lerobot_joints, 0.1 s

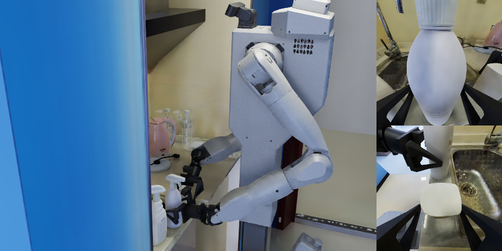R joints 1 -17 48 92 14 -14 45, 300 179 50, -3 82 -57, 100 3 -1, 80. L joints -42 3 17 -98 11 -22 27, 302 334 73, 97 -18 -17, -18 -98 0, 89. Camera -316 1677 984, 35 -87 -34, -93 -38 0
{"right_j1.pos": 1.3, "right_j2.pos": -16.8, "right_j3.pos": 48.1, "right_j4.pos": 91.8, "right_j5.pos": 14.0, "right_j6.pos": -14.0, "right_j7.pos": 44.5, "right_grip.pos": 88, "left_j1.pos": -41.8, "left_j2.pos": 3.0, "left_j3.pos": 16.7, "left_j4.pos": -98.5, "left_j5.pos": 10.5, "left_j6.pos": -22.2, "left_j7.pos": 27.3, "left_grip.pos": 98}

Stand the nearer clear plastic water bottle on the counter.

{"right_j1.pos": 1.6, "right_j2.pos": -17.8, "right_j3.pos": 47.7, "right_j4.pos": 93.3, "right_j5.pos": 13.7, "right_j6.pos": -14.6, "right_j7.pos": 44.9, "right_grip.pos": 89, "left_j1.pos": -43.1, "left_j2.pos": 3.0, "left_j3.pos": 17.0, "left_j4.pos": -99.5, "left_j5.pos": 10.7, "left_j6.pos": -22.0, "left_j7.pos": 27.2, "left_grip.pos": 100}
